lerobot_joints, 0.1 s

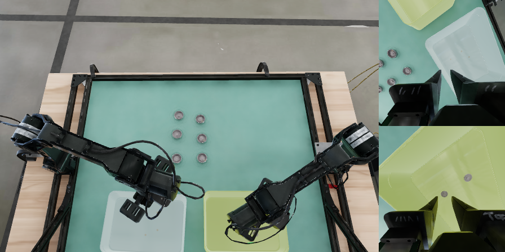R joints 30 106 71 -56 1 -117, -159 -182 40, 3 -2 -100, -84 54 -4, 28. L joints -19 101 86 -66 2 12, -125 128 137, -8 -12 -99, -85 53 1, 18. Camera -300 12 1017, 41 1 -91, 0 -100 -1
{"right_j1.pos": 29.9, "right_j2.pos": 106.0, "right_j3.pos": 70.9, "right_j4.pos": -56.2, "right_j5.pos": 0.9, "right_j6.pos": -117.0, "right_grip.pos": 35, "left_j1.pos": -19.1, "left_j2.pos": 101.4, "left_j3.pos": 85.7, "left_j4.pos": -66.2, "left_j5.pos": 2.5, "left_j6.pos": 12.3, "left_grip.pos": 23}

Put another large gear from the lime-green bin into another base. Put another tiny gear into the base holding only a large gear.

{"right_j1.pos": 29.9, "right_j2.pos": 106.0, "right_j3.pos": 70.9, "right_j4.pos": -56.2, "right_j5.pos": 0.9, "right_j6.pos": -117.0, "right_grip.pos": 35, "left_j1.pos": -20.4, "left_j2.pos": 102.5, "left_j3.pos": 85.6, "left_j4.pos": -65.6, "left_j5.pos": 2.6, "left_j6.pos": 10.9, "left_grip.pos": 23}
